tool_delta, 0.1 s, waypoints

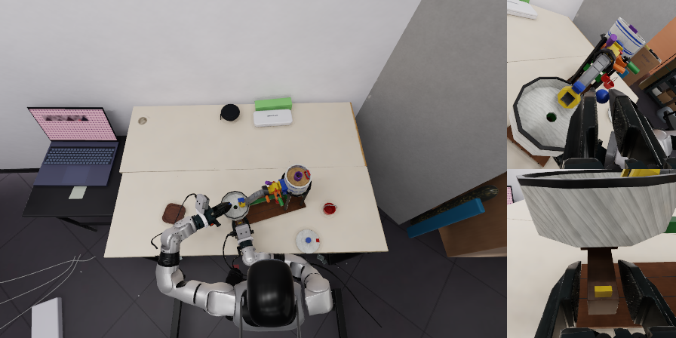R -75 1033 279, -29 13 95, 96 1 29, 37. L -103 881 283, 81 20 55, 55 -58 -60, 13. Camera 1116, -1 90 44, 100 1 0

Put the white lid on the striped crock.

R502499480500501499501 L514521530504502514487
